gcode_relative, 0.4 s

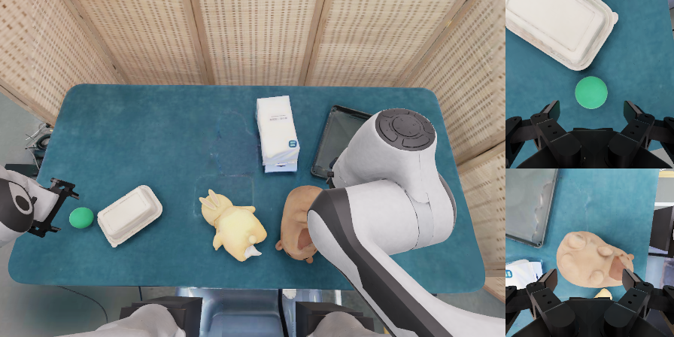R 318 -196 225, -1 0 -100, -100 -1 1, 85. L 295 504 104, 1 0 -100, -96 29 -1, 85. Camera 144 -21 842, 37 2 -93, 3 -100 -1

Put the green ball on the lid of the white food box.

T2 G91 G1 X0.5 Y-0.1 Z-49.4 A0.0 B0.0 C0.0 S85.0
